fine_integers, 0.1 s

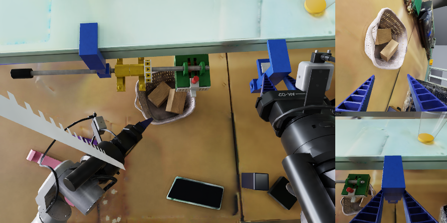R 448 -221 439, 86 4 -50, 4 -100 1, 36. L 397 71 161, 65 -47 -60, 38 -48 79, 66. Camera 253 2 924, 24 0 -97, 0 -100 0
44751,-22094,43870,-27052,-640,-15606,3581,39682,7053,16061,21087,8714,6020,6581

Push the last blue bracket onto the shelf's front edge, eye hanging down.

45464,-22045,43796,-26930,-620,-15740,0,39670,7065,16096,21090,8708,6027,6555
